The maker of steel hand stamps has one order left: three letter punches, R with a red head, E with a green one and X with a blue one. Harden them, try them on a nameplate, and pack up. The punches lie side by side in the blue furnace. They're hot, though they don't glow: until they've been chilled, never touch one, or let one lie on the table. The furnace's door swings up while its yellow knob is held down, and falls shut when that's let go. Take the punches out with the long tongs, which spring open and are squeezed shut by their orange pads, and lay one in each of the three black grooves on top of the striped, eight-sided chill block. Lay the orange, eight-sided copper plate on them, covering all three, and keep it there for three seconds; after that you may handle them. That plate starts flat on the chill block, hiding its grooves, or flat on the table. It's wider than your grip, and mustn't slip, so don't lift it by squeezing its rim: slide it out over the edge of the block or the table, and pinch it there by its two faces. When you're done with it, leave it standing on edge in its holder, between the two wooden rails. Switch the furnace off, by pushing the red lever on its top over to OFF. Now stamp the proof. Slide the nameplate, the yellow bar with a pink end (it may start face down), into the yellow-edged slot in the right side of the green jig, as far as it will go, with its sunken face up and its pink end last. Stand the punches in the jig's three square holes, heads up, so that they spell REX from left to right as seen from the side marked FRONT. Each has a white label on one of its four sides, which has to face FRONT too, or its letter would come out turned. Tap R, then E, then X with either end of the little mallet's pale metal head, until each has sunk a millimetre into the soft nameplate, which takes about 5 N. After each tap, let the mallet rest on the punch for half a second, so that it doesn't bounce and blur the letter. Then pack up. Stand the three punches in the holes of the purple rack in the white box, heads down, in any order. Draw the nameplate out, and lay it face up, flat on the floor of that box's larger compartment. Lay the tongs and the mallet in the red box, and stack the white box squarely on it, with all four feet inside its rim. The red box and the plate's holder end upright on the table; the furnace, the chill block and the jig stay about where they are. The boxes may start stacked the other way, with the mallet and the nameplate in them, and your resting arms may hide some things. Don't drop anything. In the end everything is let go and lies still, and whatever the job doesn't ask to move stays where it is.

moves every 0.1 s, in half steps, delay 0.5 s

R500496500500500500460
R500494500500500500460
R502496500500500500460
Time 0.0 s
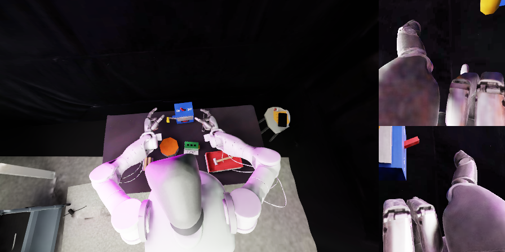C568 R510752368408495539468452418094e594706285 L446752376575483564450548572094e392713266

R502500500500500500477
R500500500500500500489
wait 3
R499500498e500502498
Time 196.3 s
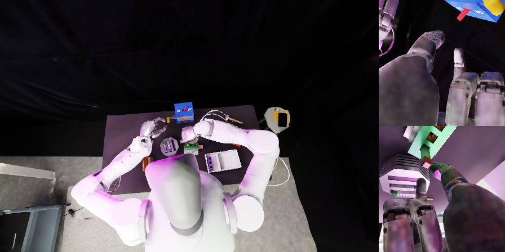C568 R498762329500600497599500487019e582678299 L455741356577550540469475592025e380708251

L525590440518580572500e532450565
L479592450515576577500e531442561
L437582464509568576500e531440553
L412564481504554569500e528444539
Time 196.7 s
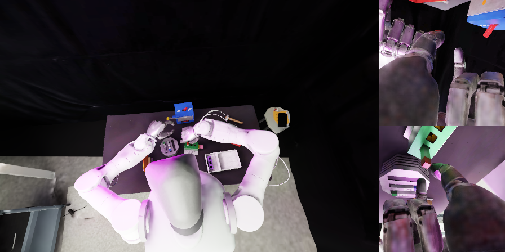C568 R498762329500600497599500487019e582678299 L470747350573565521509460591025e383705259

L415540494503538556500e522454528
L442518501502522533500e513472515
L477504501501508513500e505490505
hold
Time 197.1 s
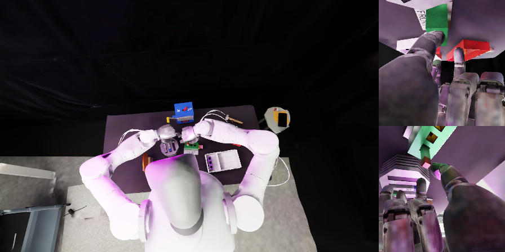C568 R498762329500600497599500487019e582678299 L474765338533594498575475561025e389695272

hold
hold
hold
L501504502500500500490
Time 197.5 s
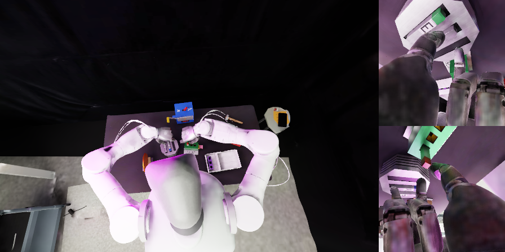C568 R498762329500600497599500487019e582678299 L461774336499600495592503540025e393687277

L501506502500500500490
L502506500
L502506500
L502506500e514484511
L502506499e515480514
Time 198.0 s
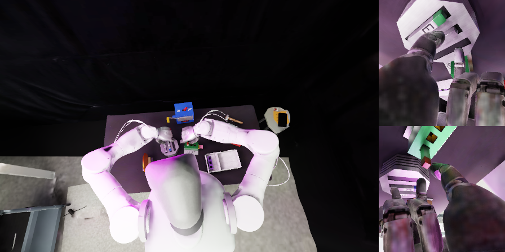C568 R498762329500600497599500487019e582678299 L461774336498600495592503540024e393686277

L502506500
L500508500
L500508500
L500506500
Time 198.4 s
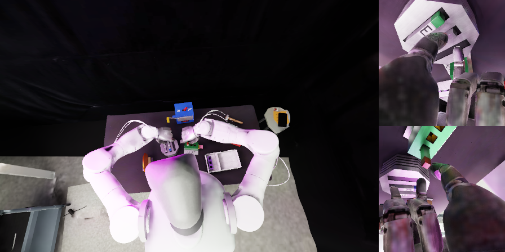C568 R498762329500600497599500487019e582678299 L461775336498600495592503540017e394687278

L500506500e512486511
L500506500e514484511
L500506500
L500508498
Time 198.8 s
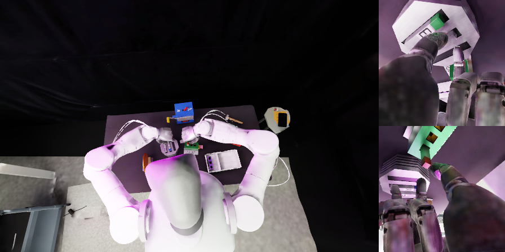C568 R498762329500600497599500487019e582678299 L461776336498600496592503540017e396685280

L500506500
hold
Le507492506
L499502498500500500484e509488506
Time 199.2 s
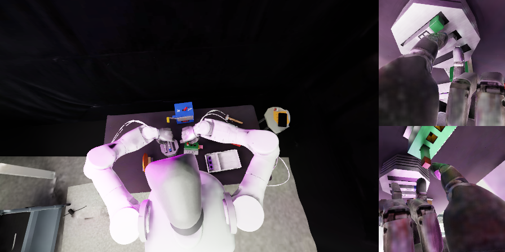C568 R498762329500600497599500487019e582678299 L461778336498600496592503540017e398683281

L497502497500502500484
L499500498500500500493
L498500500500500500493
L498500500500500500493
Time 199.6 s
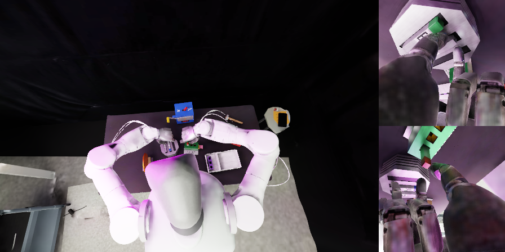C568 R498762329500600497599500487019e582678299 L462778336499600496592503540017e398683281

hold
hold
hold
hold
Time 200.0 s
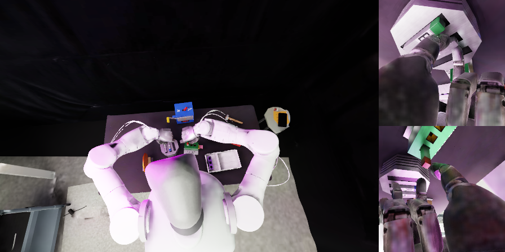C568 R498762329500600497599500487019e582678299 L461779336498600496592503540010e399682282

hold
R503498495500504500500e512506495
R517496481497516503500e542524477
R538490472495528505500e575542452
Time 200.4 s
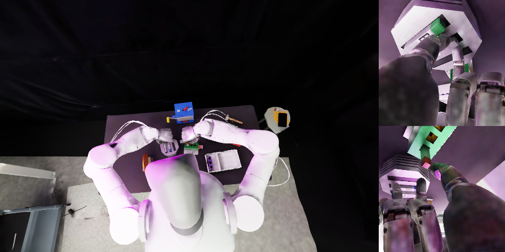C568 R498762329500600497599500487019e582678299 L461779336498600496592503540010e399682282

R562484474495536503500e593546430
R576480481500540500500e589536418
R577482487505534495500e574522423
R555488493503522495500e545510447
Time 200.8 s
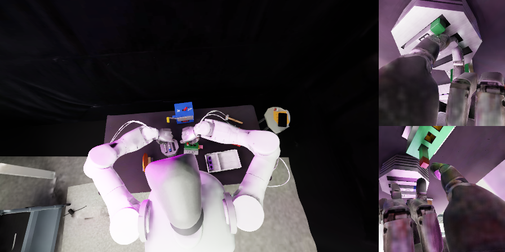C568 R499762328499600497599500484019e585680297 L461779336498600496592503540010e399682282

R525494498501510496500e518504477
R504498501
hold
hold
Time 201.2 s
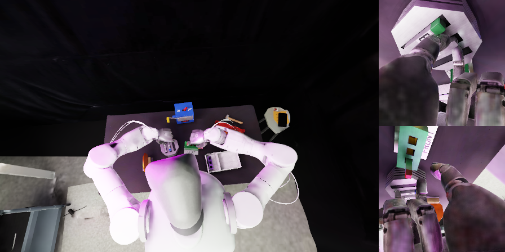C568 R512758322497600496591501460019e601688284 L461779336498600496592503540010e399682282

hold
hold
L500474500
L500450500
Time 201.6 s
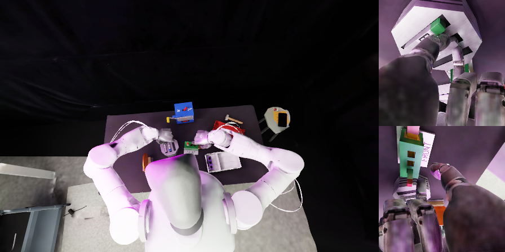C568 R517757321500600497588499453019e606689279 L461779336498600496592503540010e399682282

L500426502
L500410502
L499444504e496460491
L500486502e506482501
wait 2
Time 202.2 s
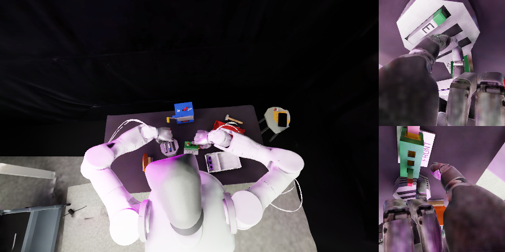C568 R516757321500600497588499453019e605689279 L461772336498600495592503540010e397678281

hold
L510500502500498498493e500504502
L532500503500492490493e500516502
L560502508501484480493e499532504
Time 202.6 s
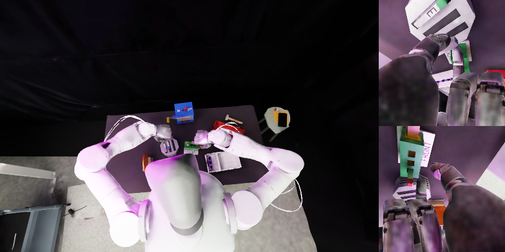C568 R516757321500600497588499453019e605689279 L461763336498600496592503540010e396672279

L581500513502476474493e497548503
L595494516501468469493e496558501
L594486520498460465493e497566497
L582480526497454462493e496572493
L564478532494450464493e495574486
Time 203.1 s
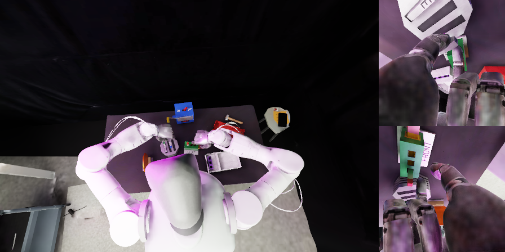C568 R516757321500600497588499453019e605689279 L466762337504600496590498544010e396674279

L545478535489446467493e496574481
L523480534488446471493e495568476
L502486533488448474493e496562474
L487492530487454478493e496554474
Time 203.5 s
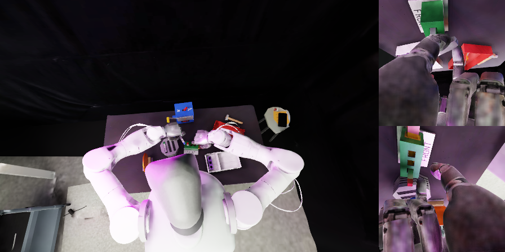C568 R516757321500600497588499453019e605689279 L484759342529596501572478565010e395687279

L480498522488462483493e497542477
L480500516490470489493e498530481
L486502509493482494493e499518487
L493502503497494497493e499508496
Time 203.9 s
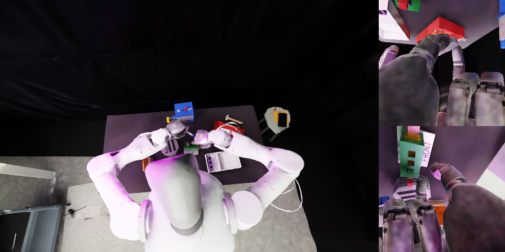C568 R516757321500600497588499453019e605689279 L491755350548587511535470589010e394701275

hold
hold
hold
hold
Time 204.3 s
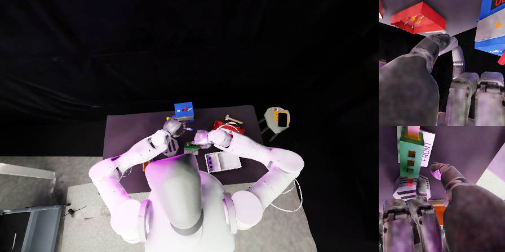C568 R516757321500600497588499453019e605689279 L486754354554582517508475596010e394709271

R494498501499502506500e503504497
R477494501494512523500e507514489
R460486505490526541500e511524480
R457476517486538552500e512530474
R468468531484550560500e514534468
R488468549482560559500e515532462
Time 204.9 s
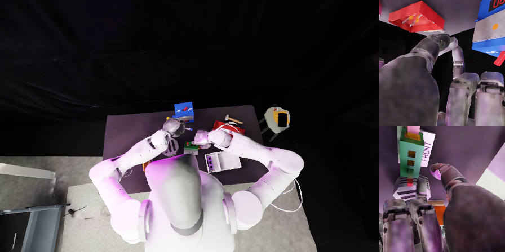C568 R516757321499600497588500453019e606689278 L486754354554582517506476597010e394710270

R513474559479564555500e515528464
R531484559479560544500e512522466
R538494548484548533500e511516472
R528500529490530518500e506508483
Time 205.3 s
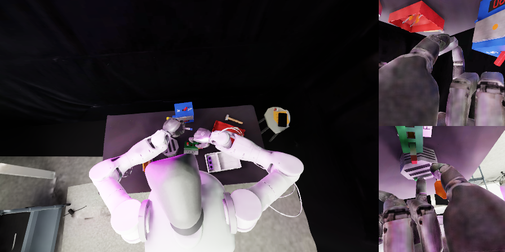C568 R507754323465594493572522434019e607694274 L486754354554582517506476597010e394710270

R514502511497512505500e504502493
hold
hold
hold
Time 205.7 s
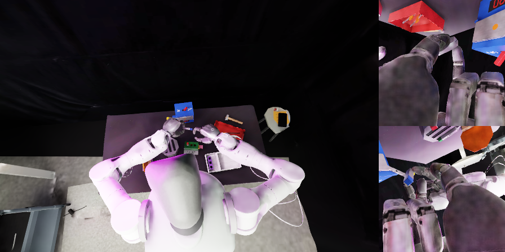C568 R509749333433574505526529408019e610700267 L486754354554582517506476597010e394710270

hold
R493498503499504506500e498506501
R483496512499510520500e489524504
R476496523498520536500e480542506
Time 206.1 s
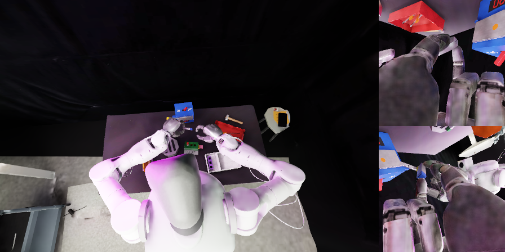C568 R511749336430571509515527405019e610701266 L486754354554582517506476597010e394710270

R477500527496526542500e475550502
R486504525496526536500e475548500
R494506515496518524500e484534498
R499504506500508510500e492514498
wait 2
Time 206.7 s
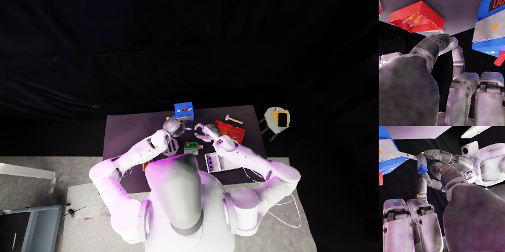C568 R507749339419556517500528404019e608706266 L486754354554582517506476597010e394710270

hold
hold
R494502501500502500512
R489504502498504500512
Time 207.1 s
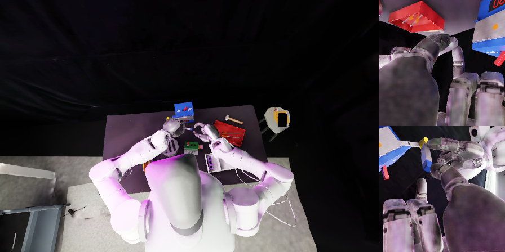C568 R505749342414545525485525404019e605712266 L486754354554582517506476597010e394710270

R489506502498504501506
R492504500
R492504500498504500500
R496502501
R496502501
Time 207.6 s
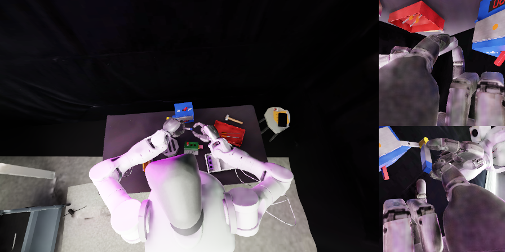C568 R504750342414545526484525404027e605713266 L486754354554582517506476597010e394710270

R496504501
R493504503
R495502503
R495502503e493514494
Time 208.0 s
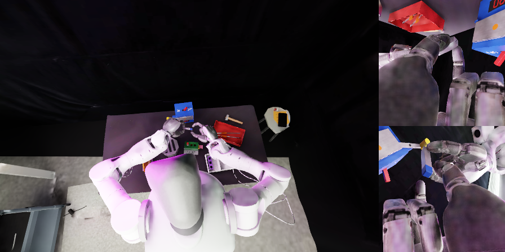C568 R502750342415545527482524405030e603714267 L486754354554582517506476597010e394710270

R495504503e493516494
R494506501
R493504503
R493504503
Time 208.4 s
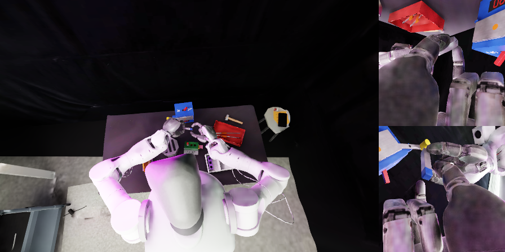C568 R501751343415545527482524405030e602715267 L486754354554582517506476597010e394710270

R496504501
R496504501
R496502501
R498500501500500500469
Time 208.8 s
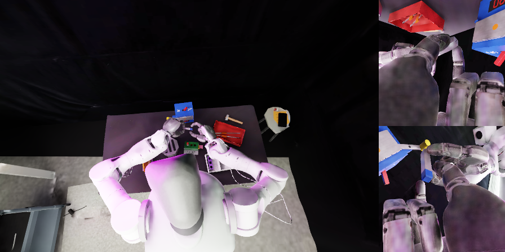C568 R500752343415545528482524405030e601717267 L486754354554582517506476597010e394710270

R500500502500500500469
R500500500500500500493
R500500500500500500493
R500500500500500500493
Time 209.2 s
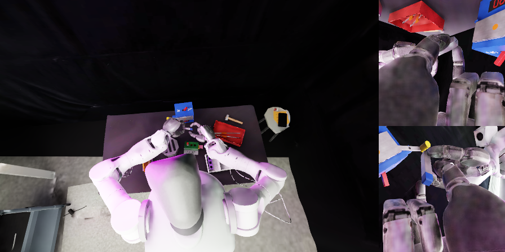C568 R499752343415545527482524405030e601718268 L486754354554582517506476597010e394710270

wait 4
L500500502500500500520
L500500500500500500521
L500500500500500500514
hold
hold
hold
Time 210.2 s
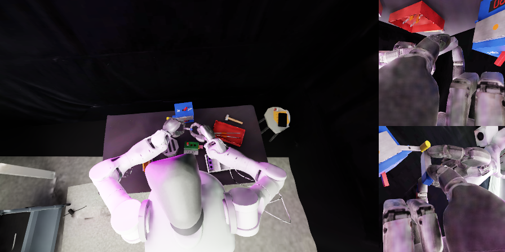C568 R499752344415545528482524405010e600718268 L486754354555582517506476597010e394710270

hold
hold
hold
hold
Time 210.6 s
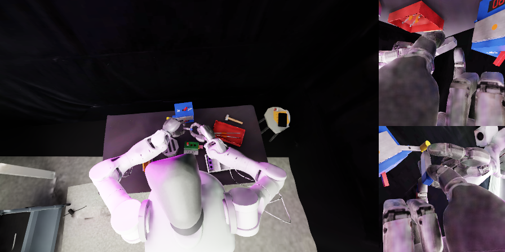C568 R499752344415545528482524405010e600718268 L486754354554582517506476597025e393710270

hold
L490484498e491494494
L474456490e474482481
L470450489e471480477
L483476494e484490488
L494496499
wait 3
R496498499505494495493e501496504
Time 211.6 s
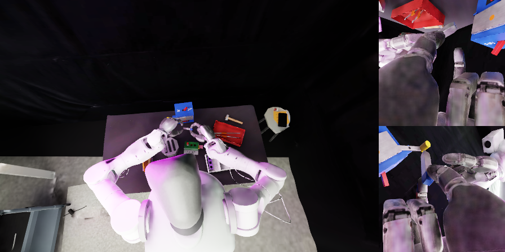C568 R499752344415545528482524405010e600718268 L482747353555582517506476597025e390707267

R489492495519478482493e505480515
R485488492531460464493e508462529
R494496492539450450493e510446535
R514510495541446440493e510438535
R539520501536448435493e512434529
R558524508527458437493e511438521
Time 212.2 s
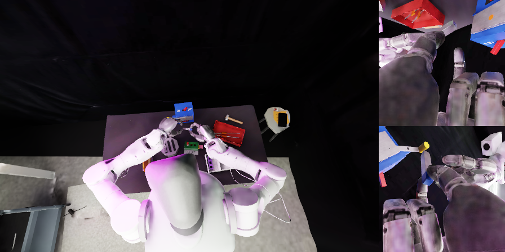C568 R498752343415547525487528405010e600716269 L481747353554582517506476597025e389707267

R563520513518470449493e509450513
R545512511510484467493e504470507
R519504507503494488493e501488502
R504500501
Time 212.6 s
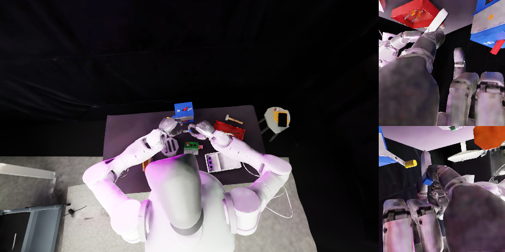C568 R501754342432572512537548421010e602706275 L481747353554582517506476597025e389707267

hold
hold
hold
hold
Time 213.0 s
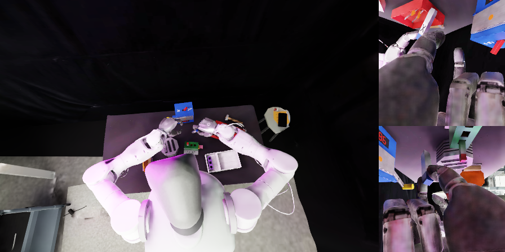C568 R512757345456589510565540436010e604697278 L481747353554582517506476597025e389707267

R489504487502490492493e494496509
R464516452500464473493e478482532
R453528419499440451493e460464556
R475530416503432437493e450446562
R507524434503440437493e453442552
R519512463502462455493e467458533
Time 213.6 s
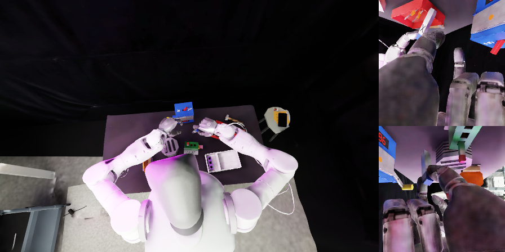C568 R512757344457590510567539437010e603696279 L481747353554582517506476597025e389707267

R511504488502486482493e487482511
hold
hold
hold
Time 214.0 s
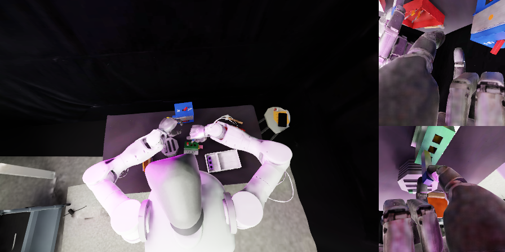C568 R507761330491600499596508472010e596689288 L481747353554582517506476597025e389707267

hold
R500502502
R501504502500498502493
R501506502
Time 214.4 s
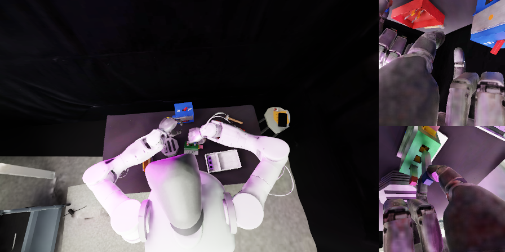C568 R509762328505600499598495482010e593685292 L481747353554582517506476597025e389707267

R501508502500498502493
R501508502e492486506
R502506500498498501493e492480508
R500502502
R500506500
R500506500
R500506498
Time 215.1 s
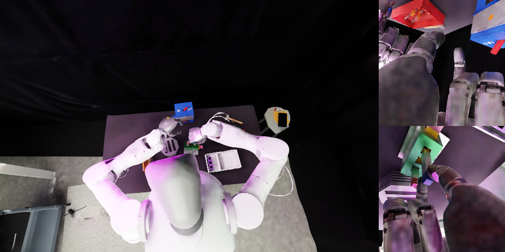C568 R510763328504600499599496484010e592685292 L481747353554582517506476597025e389707267

R500506498e492486506
R500506500e490482508
R500504502
R500506500
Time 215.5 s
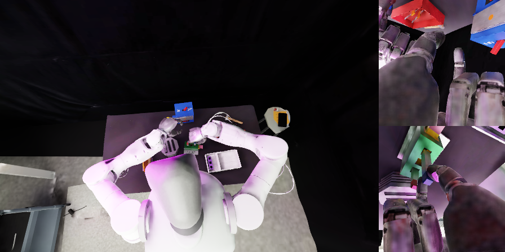C568 R510764329503600499599497484010e591682293 L481747353554582517506476597025e389707267

R500508500
R500508500
R500508500e490488506
R500506500e490484506
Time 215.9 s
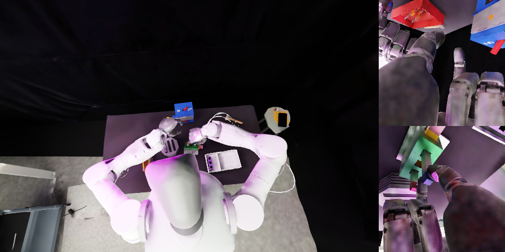C568 R510765329503600498599497484010e590681294 L481747353554582517506476597025e389707267

R500504502
R500506500
R500506500
R500508500
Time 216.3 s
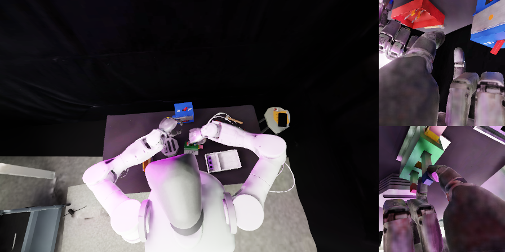C568 R510767329503600498599497484010e590681294 L481747353554582517506476597025e389707267

R500508500
R500504500e490486506
R500504500e490484506
R500506502
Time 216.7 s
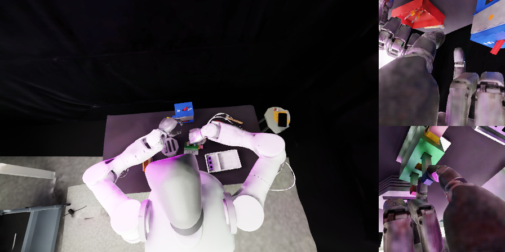C568 R510768329503600498599497484010e588679295 L481747353554582517506476597025e389707267

R500508500
R500508500
R500508500
R500504500
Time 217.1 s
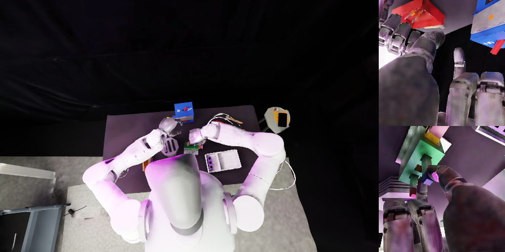C568 R510769329503600498599497484010e587679296 L481747353554582517506476597025e389707267

R500502500500500500514e493488504
R500502500500500500514e493488504
R500500500500500500510
hold
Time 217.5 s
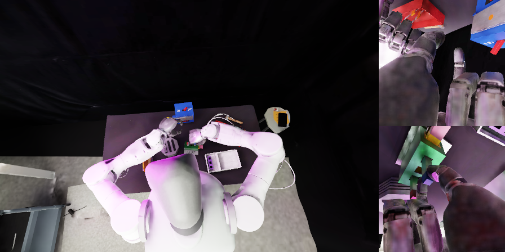C568 R510770329503600498599497484010e586678296 L481747353554582517506476597025e389707267

hold
hold
hold
hold
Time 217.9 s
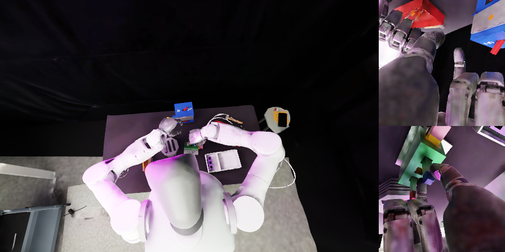C568 R510771329503600498599497484018e585678297 L481747353554582517506476597025e389707267

hold
hold
hold
R500464500
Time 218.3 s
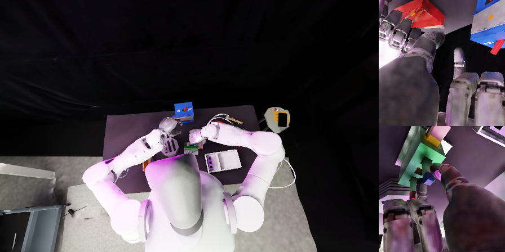C568 R510771329503600498599497484019e586677297 L481747353554582517506476597025e389707267

R500428500
R501450502
R502486500
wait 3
L503502497501502502500e500498502
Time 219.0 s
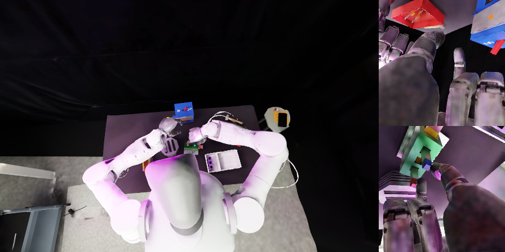C568 R510762329503600498599497484019e587674295 L481747353554582517506476597025e389707267

L507506489506510510500e499490504
L509510481512520517500e496478507
L507518471519530525500e496468509
L501528461521538532500e493460511
L490538455520544536500e492454508
L477546449519546540500e492448506
